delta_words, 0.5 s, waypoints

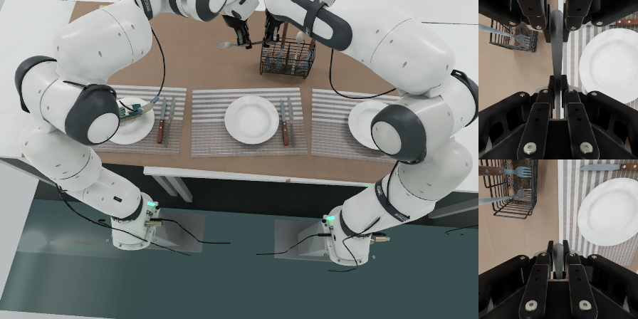R 95 759 696, -18 98 -1, 1 0 -100, 14. L 33 765 693, 31 95 1, 2 0 -100, 10. Camera 1022, 0 94 35, 100 -1 0

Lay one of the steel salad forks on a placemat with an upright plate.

R near 1 tipaway 0 open 28 L right 0 tipaway 0 close 10
